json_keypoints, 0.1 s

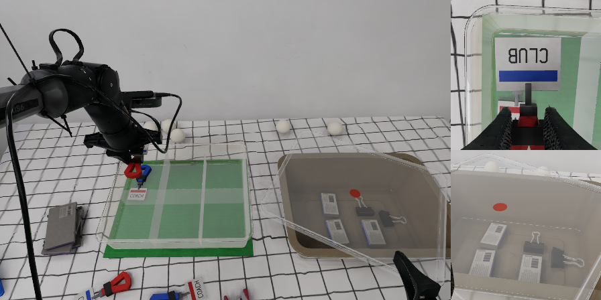R 177 -274 145, 94 10 -33, 12 -99 3, 100. L 417 226 102, 20 1 -98, 5 -100 0, 20. Camera 13 18 546, 69 2 -73, 0 -100 -3
{"right": {"points": [64.5, -286.5, 184.9, 169.8, -214.6, 143.3, 184.3, -333.5, 147.2]}, "left": {"points": [392.3, 224.6, 219.6, 417.8, 206.3, 102.1, 415.7, 246.0, 102.2]}}

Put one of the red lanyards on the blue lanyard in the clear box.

{"left": {"points": [389.1, 208.7, 189.6, 414.7, 192.3, 72.4, 414.9, 225.1, 72.5]}}
